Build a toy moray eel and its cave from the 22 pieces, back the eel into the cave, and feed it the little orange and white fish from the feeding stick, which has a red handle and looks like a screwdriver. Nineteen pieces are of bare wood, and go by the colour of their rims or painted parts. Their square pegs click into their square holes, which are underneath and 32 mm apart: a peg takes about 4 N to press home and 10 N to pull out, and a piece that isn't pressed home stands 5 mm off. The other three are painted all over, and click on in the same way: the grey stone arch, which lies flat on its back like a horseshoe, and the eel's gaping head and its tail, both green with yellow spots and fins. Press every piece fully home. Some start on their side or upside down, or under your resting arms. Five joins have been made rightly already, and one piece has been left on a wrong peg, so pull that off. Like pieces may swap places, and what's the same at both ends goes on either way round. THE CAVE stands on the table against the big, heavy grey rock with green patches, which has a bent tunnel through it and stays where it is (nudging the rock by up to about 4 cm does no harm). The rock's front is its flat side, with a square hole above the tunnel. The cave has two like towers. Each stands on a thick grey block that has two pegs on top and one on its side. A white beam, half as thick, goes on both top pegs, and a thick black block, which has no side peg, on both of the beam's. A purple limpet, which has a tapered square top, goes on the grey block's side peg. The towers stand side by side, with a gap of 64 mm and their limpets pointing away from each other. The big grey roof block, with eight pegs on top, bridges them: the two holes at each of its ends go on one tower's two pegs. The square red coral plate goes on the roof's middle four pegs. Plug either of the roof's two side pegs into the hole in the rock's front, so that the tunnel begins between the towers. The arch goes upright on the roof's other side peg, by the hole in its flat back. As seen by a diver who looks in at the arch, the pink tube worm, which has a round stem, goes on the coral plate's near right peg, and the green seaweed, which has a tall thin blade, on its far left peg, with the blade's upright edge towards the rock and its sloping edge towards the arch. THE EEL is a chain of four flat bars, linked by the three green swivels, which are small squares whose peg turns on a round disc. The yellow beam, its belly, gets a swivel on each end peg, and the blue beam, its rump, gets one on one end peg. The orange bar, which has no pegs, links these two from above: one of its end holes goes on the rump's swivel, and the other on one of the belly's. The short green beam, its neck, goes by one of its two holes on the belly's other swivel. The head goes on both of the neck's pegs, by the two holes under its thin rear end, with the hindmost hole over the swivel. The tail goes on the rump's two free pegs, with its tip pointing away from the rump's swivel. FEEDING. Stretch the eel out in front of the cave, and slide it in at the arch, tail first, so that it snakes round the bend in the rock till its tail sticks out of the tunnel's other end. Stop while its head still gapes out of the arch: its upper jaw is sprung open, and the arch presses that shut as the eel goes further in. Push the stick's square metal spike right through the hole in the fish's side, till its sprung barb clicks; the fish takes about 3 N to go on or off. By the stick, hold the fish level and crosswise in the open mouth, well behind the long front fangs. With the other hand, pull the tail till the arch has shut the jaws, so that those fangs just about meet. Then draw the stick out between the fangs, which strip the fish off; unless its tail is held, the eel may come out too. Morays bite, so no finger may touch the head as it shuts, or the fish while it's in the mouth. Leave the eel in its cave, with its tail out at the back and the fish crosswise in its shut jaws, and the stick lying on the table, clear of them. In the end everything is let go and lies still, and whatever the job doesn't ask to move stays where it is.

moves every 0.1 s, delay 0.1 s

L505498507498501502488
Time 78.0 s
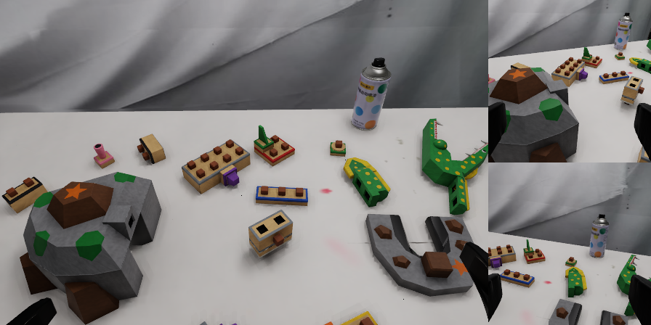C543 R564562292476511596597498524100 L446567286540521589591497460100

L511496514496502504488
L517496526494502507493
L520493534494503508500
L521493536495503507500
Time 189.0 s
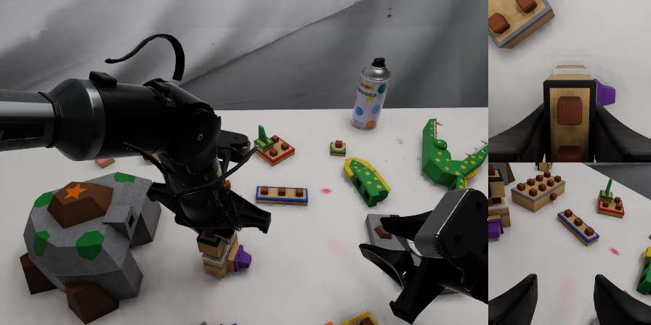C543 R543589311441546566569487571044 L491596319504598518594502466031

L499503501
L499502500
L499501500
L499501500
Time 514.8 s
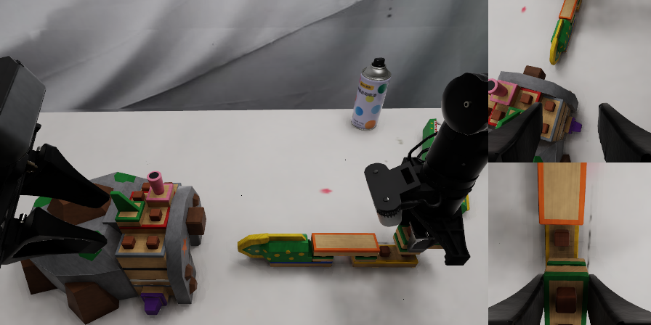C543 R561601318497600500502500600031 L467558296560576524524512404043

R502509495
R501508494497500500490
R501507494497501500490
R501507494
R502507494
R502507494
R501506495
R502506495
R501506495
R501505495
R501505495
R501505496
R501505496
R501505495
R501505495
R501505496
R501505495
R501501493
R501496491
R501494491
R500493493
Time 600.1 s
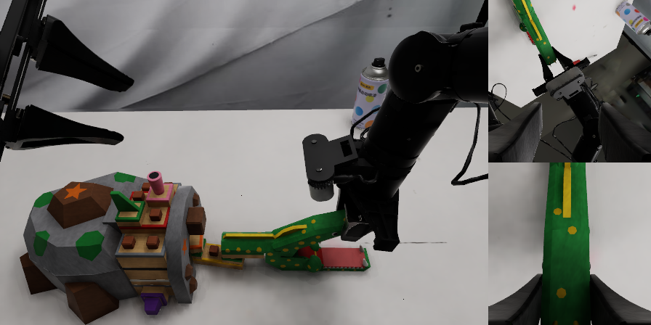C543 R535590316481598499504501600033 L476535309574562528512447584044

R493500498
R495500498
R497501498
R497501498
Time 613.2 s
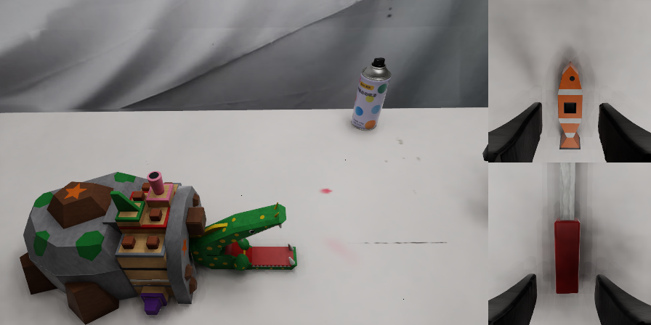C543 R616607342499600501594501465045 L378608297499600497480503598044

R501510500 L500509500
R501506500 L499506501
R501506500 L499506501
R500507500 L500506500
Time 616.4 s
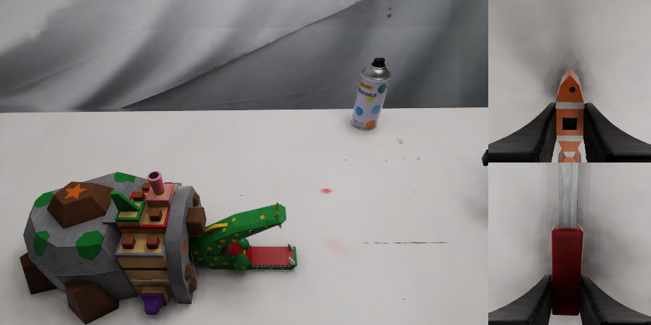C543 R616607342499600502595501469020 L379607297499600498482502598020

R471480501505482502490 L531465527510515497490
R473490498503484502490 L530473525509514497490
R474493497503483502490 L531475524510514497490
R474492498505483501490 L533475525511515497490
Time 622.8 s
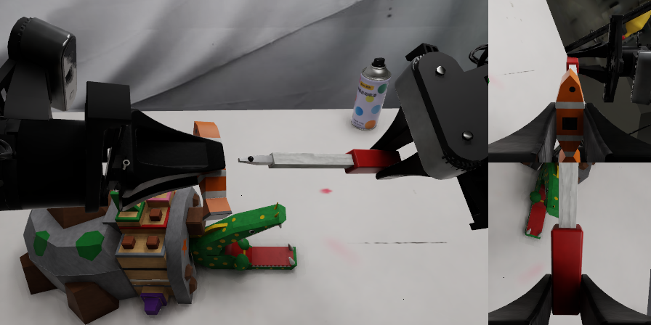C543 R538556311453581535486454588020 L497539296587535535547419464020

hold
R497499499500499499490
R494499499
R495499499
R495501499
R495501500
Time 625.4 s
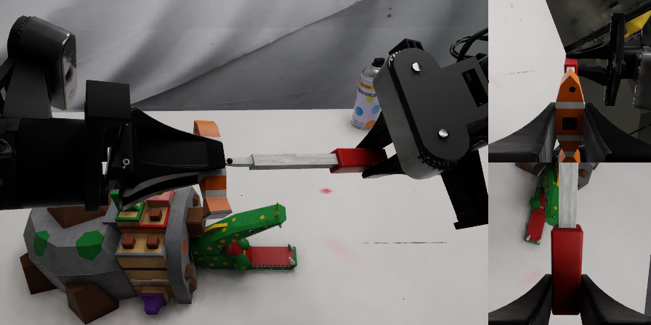C543 R533555310455582535484454587020 L497539296587535535547419464020

R493497497
R492497497
R491497496
R490497495
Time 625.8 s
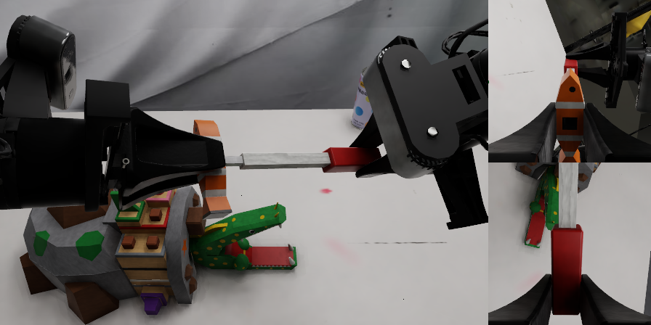C543 R531553309455582535484454587020 L497539297587535535547420464020

R489497495
R489497495
R490496495500499501490 L501502499499500501490
R491495496500499502490 L501503500
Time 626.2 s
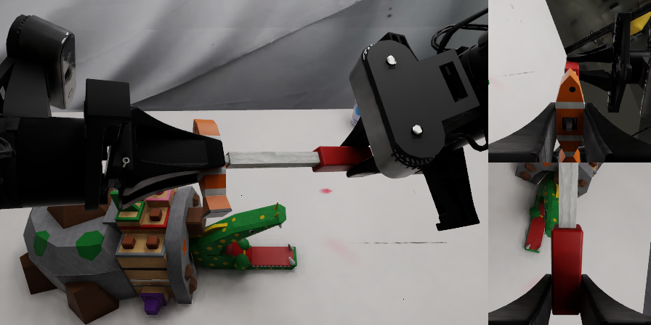C543 R529552308455582536485454587020 L497539297587535535547420464020

R493496496500499503490 L501504500
R494496497500499503490 L501504501499500501490
R494496497500499503490 L501504501
R495496497500499503490 L501504501
R495496497500499503490 L501504501
R495496497500499503490 L501504501
R495497497500499503490 L501504501
R495496497500499503490 L501504501
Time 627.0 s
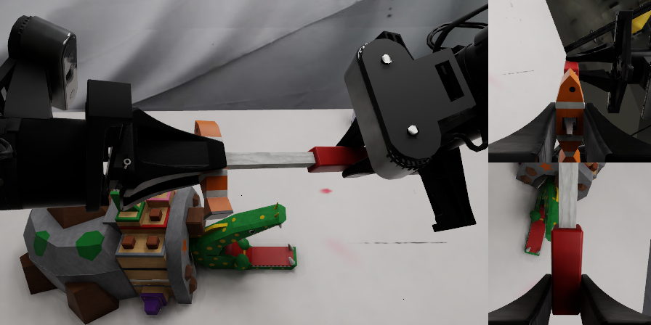C543 R528552308455582535484454587020 L497539296587535535547419464020

R497499498500500501490 L500502501
R499502499499501500490 L499501501
R499502499 L499500501
R500502499499501499490 L498500501500499500490
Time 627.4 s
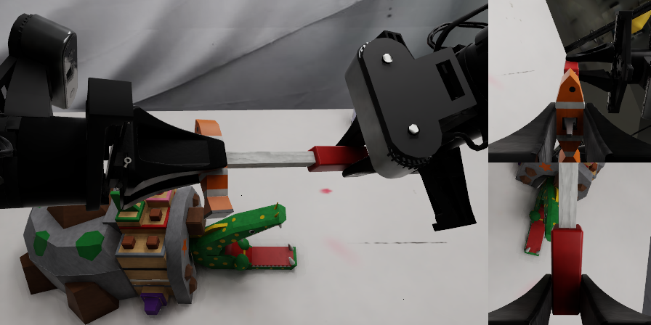C543 R528552308455582535484454587020 L497539296587535535547420464020

R501503499 L498500501
R501503499 L498500501
R500503499 L498500501
R500503499 L498500501
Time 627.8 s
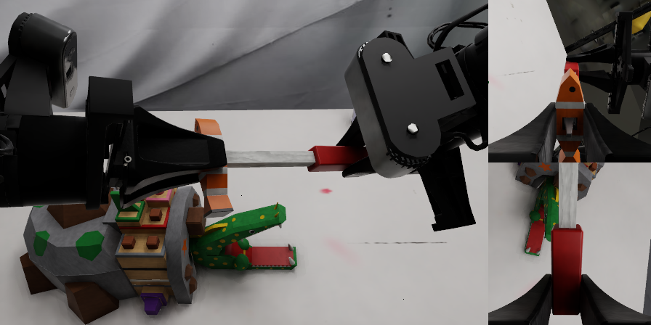C543 R528552308455582535485454587020 L497539297587535535547420464020

R501503499 L498500501
R501503499 L498500501
R500502499
R500502499
R501502499
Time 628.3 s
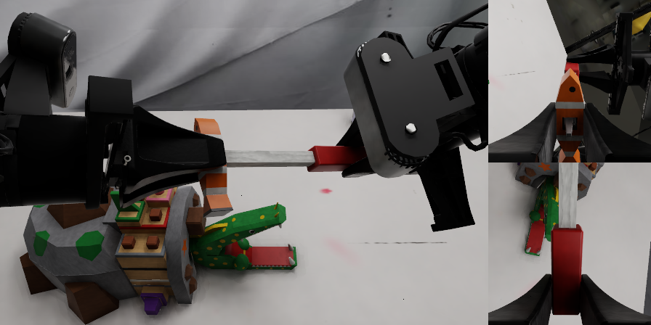C543 R528552308455582536485454588020 L497539297587535535547420464020

R501502499
hold
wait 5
L500500500500500500514
L500500500500500500514
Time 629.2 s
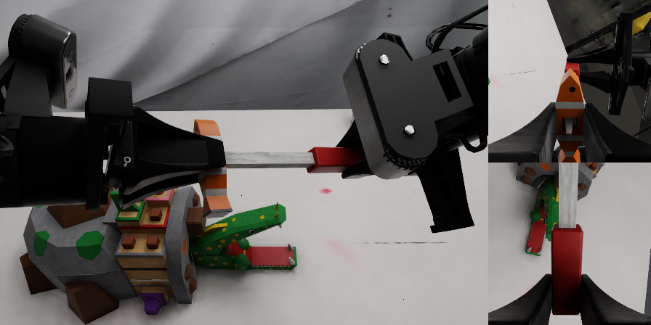C543 R528552308455582535485454588020 L497539297587535535547420464022

L500499500500500500509
hold
hold
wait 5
L493498497
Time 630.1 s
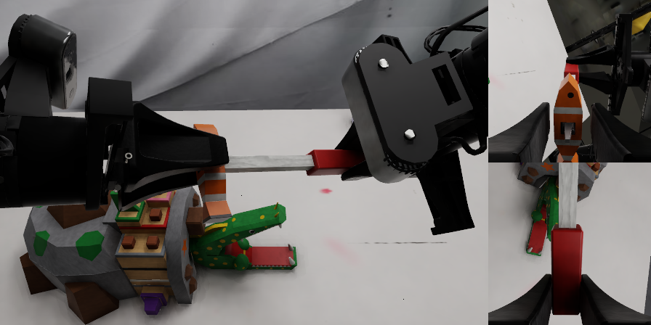C543 R527552307455582535484454587020 L497539297587535535547419464032

L487497494
L484496493
L484498493
L486500494
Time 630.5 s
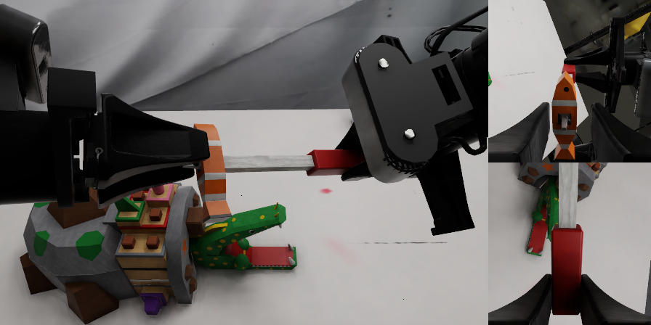C543 R527553307455582535484454588020 L493536296587534536547420463032

L489501494
L491502495
L494503496
L494502497
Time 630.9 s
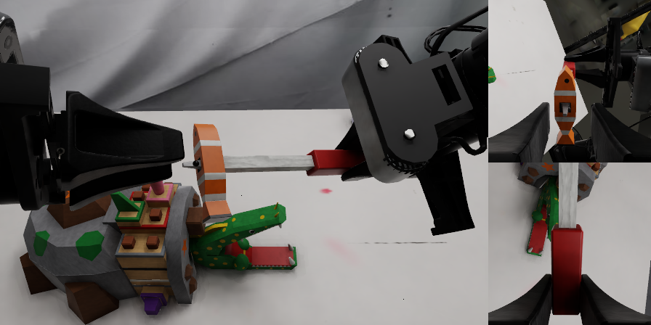C543 R527553307455582535484454588020 L489535294587534536547420463032

L493502497
L492502496
L495502497
L498503498
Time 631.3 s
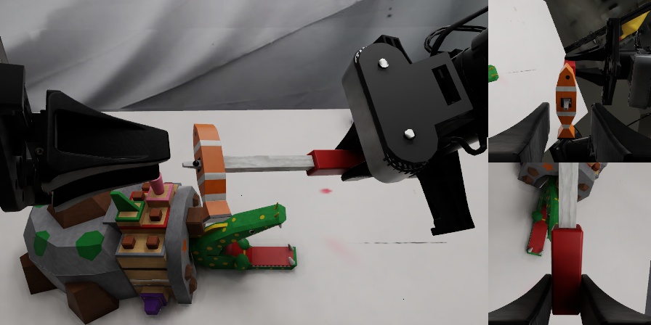C543 R527553307455582535484454588020 L487534293587534536547420463032

L499504499
L499504499
L499504499
L499504500
L500503500
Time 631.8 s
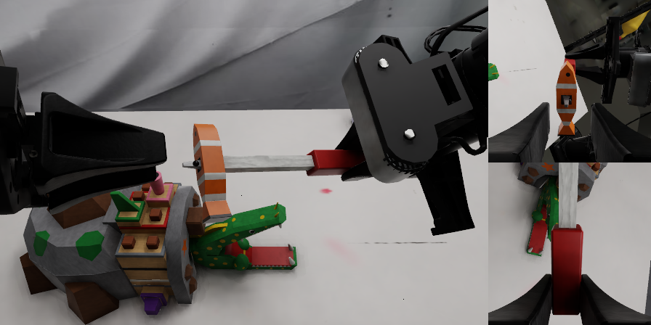C543 R527553307455582535484454588020 L487535293587535535547419464032

hold
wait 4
R506504496500501499490 L500492505502501501500
R512510491499502498490 L500484509503501502500
R521520487496503495490 L498483520501500506500
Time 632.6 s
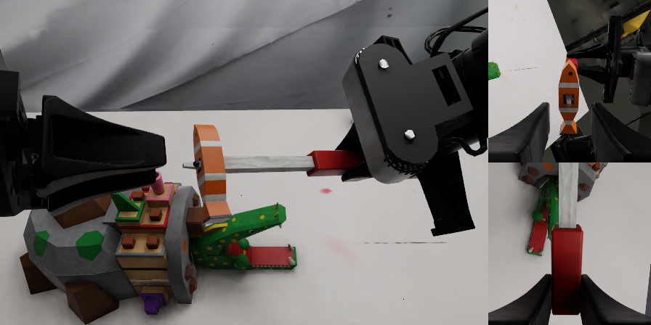C543 R528553307455583534484455588020 L487534293587535535547420463032

R527528486495505493490 L495486529498499510500
R528528487494505493490 L494492531497498511500
R528531489493505492490 L491501530495497512500
R528533491493506492490 L488507528493497512500
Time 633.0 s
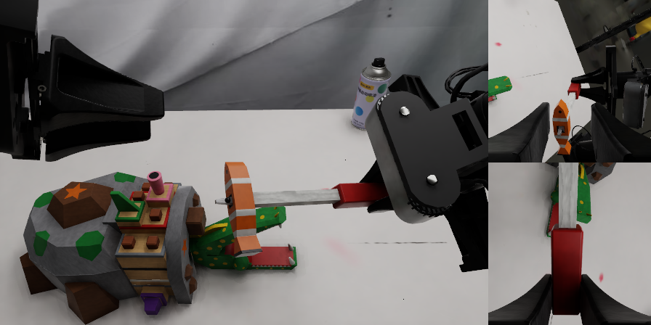C543 R536562302463588531486462592020 L485531302582546535557425465032

R529536491493506491490 L486510528492496512500
R521525494495504494490 L490507519494497508500
R521525498495504494490 L489509519494496508500
R522529501494505493490 L486512520493495509500
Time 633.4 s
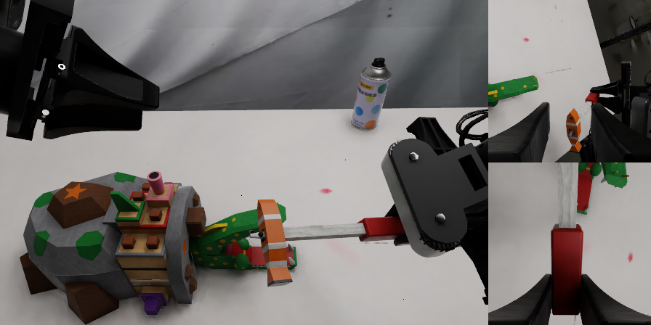C543 R543571300471592525489470595020 L482534309575557533566430473032

R526538501492506491490 L483514524492494510500
R527541504490506490490 L481517524492493511500
R527541508489506490490 L479518524492492511500
R526540510489506491490 L479518523492492511500
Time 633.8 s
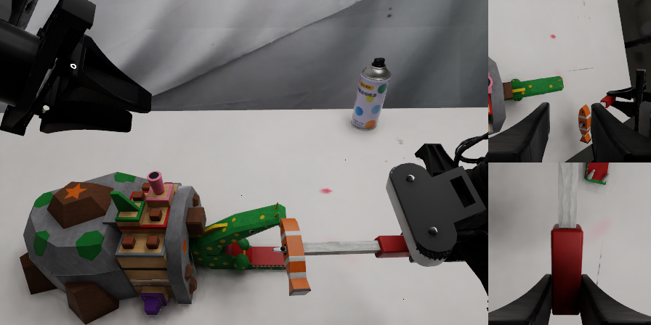C543 R551582301482597516493482598020 L476540316565569532576436485032

R525539515490506491490 L477519524492491510500
R524537519490506491490 L476519524492490510500
R522533521491505492490 L476519524493490510500
R519526524492504494490 L474520524493490510500
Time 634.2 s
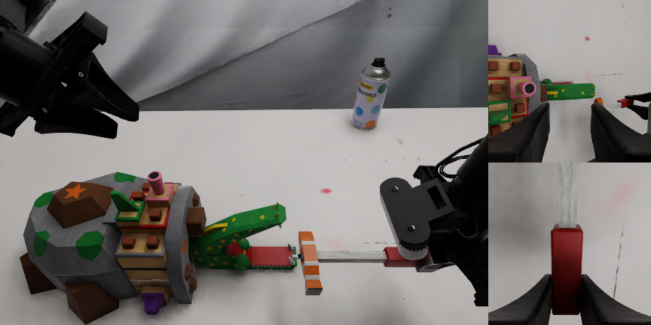C543 R558595306492600504499496600020 L469547323553579530583445499032

R516521524493503495490 L471522525493489511500
R513516520495502496490 L474520522494490510500
R510511515496501496490 L472521521494489510500
R508508511497500497490 L471523521493489510500
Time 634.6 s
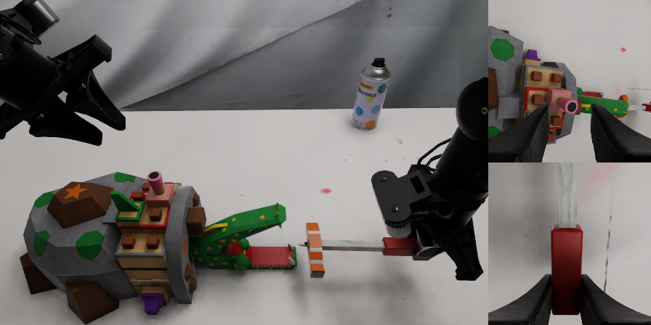C543 R561600313496600499503501600020 L461554328541586528588454511032

R506505508497500498490 L473521519494489509500
R505503503 L471522518494489510500
R504502500 L469523518494489510500
R504501498 L471522517495490510500
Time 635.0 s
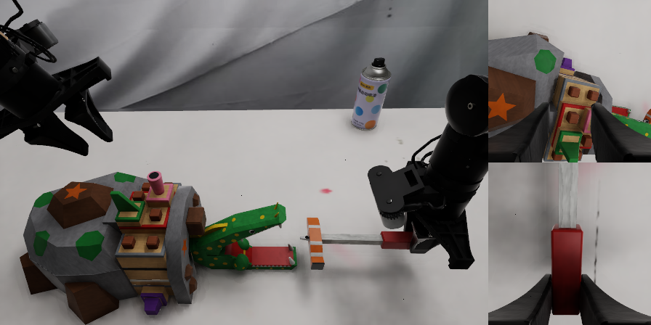C543 R562602316497600498504502600020 L452563333529593525591466524032

R504501498 L470523518496489510500
R504501498 L469523520496489510500
R504501498 L468523522497488510500
R503501498 L467524524499489511500
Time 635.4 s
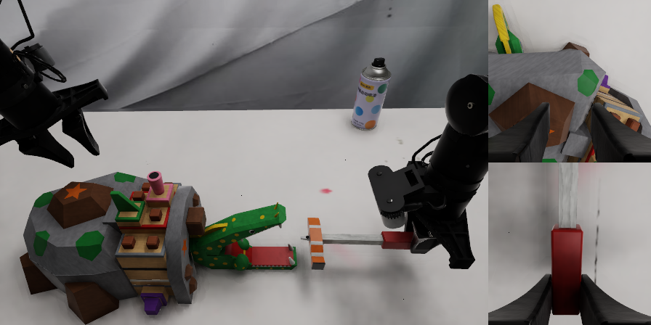C543 R562602316497600497504503600020 L442573338514597518590480538032

R502501499 L466525524500489511500
L466526524500489511500
L476516519501492507500
L477517518501493507500
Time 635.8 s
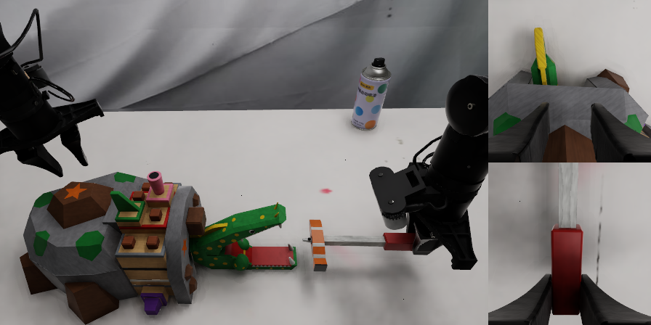C543 R563602316498600496504504600020 L433581342502599516588491547032

L476519519501493507500
L475522520501493508500
L479517517502494507500
L484515515502496505500
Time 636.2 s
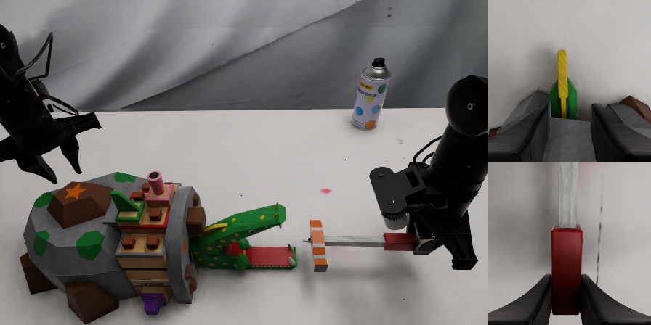C543 R563602316498600496504504600020 L425590346492599513585500553032

L488513514503497503500
L490513513503498503500
L491511511502498502500
L492510509502498502500
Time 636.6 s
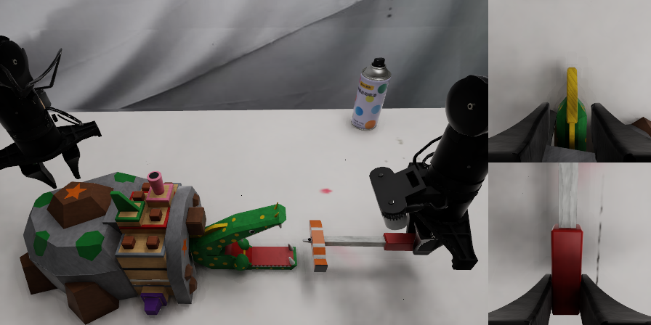C543 R563602316498600496503504600020 L423594348489599513584502555032

L493508508
L495507508
L496507507
L496508506
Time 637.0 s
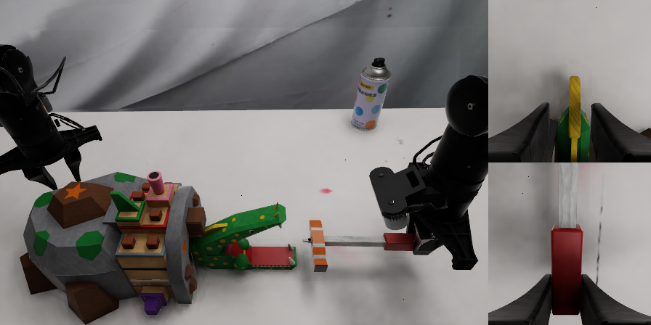C543 R563602316498600496503504600020 L422597349488598514583502556032

L496508505
L496506504
L497504503
L497503503
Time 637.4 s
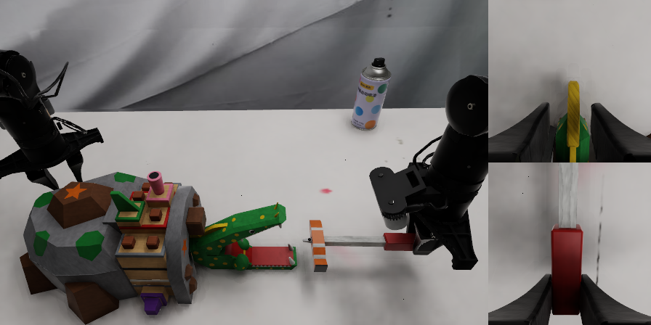C543 R563602316498600496503504600020 L421598350488598514583502556032

L497502503
L497502503
L497502502
L498501502
L498501501
hold
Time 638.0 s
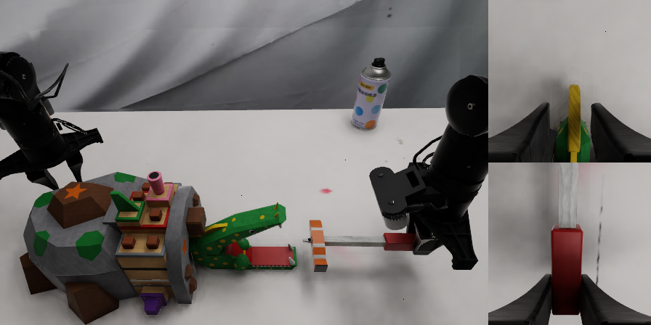C543 R563602316498600496503504600020 L421598350488598515583502556032

hold
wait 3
L501507503500501500500
L502513505
L501513505500502500500
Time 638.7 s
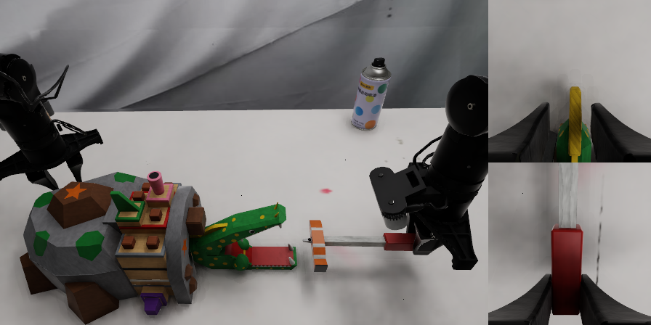C543 R563602316498600496503504600020 L421600351488598515583502556032

L501512504
L501510503
L500509503
L500509502
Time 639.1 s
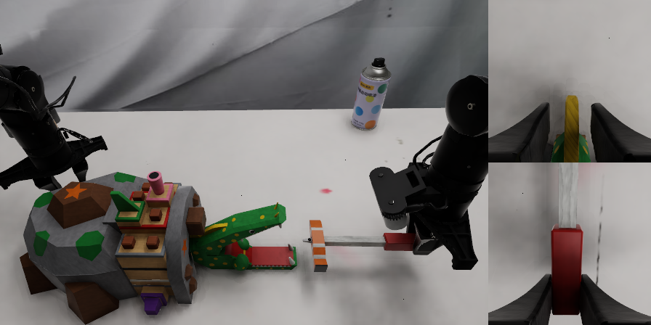C543 R563602316498600496503504600020 L421604352488598515583502556032

L500508502
L499508502
L499508502
L499505501500501501493
